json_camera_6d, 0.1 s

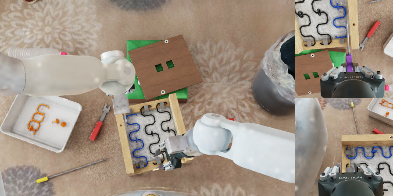R 31 206 1059, -45 40 80, -22 -92 33, 37. L -89 -19 1104, -4 13 99, -99 15 -6, 16. Camera 1238, 0 -34 -94
{"right": {"position": [0.031, 0.206, 1.059], "rotation": [-0.868, 0.024, -0.495, -0.216, -0.917, 0.334], "gripper": 0.037}, "left": {"position": [-0.089, -0.019, 1.104], "rotation": [0.161, 0.980, -0.119, -0.986, 0.154, -0.060], "gripper": 0.016}}

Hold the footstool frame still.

{"right": {"position": [0.031, 0.206, 1.059], "rotation": [-0.868, 0.025, -0.496, -0.218, -0.917, 0.334], "gripper": 0.037}, "left": {"position": [-0.078, -0.022, 1.133], "rotation": [0.196, 0.974, -0.110, -0.979, 0.189, -0.071], "gripper": 0.001}}
